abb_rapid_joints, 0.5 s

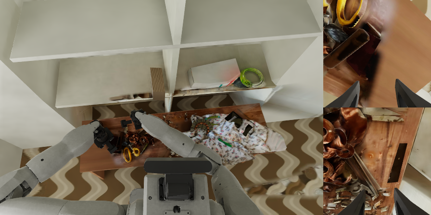R joints -36 -3 58 85 69 -42 94, 530 173 109, 20 6 -98, 94 26 21, 37. L joints 43 79 -70 -118 -21 -7 72, 398 356 131, -3 -2 -100, -68 73 1, 45. Camera 37 50 1335, 44 -1 -90, 0 -100 1
T_ROB_R: MoveAbsJ [-36.0,-3.3,57.8,84.7,69.2,-42.2,93.6], vmax, fine, tool0;
T_ROB_R: g_MoveTo 36.5;
T_ROB_L: MoveAbsJ [43.3,79.0,-69.6,-118.0,-21.0,-6.8,72.0], vmax, fine, tool0;
T_ROB_L: g_MoveTo 45.1;

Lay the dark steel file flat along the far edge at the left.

T_ROB_R: MoveAbsJ [-36.2,-3.4,57.7,84.7,69.2,-42.2,93.6], vmax, fine, tool0;
T_ROB_R: g_MoveTo 38.0;
T_ROB_L: g_MoveTo 46.4;
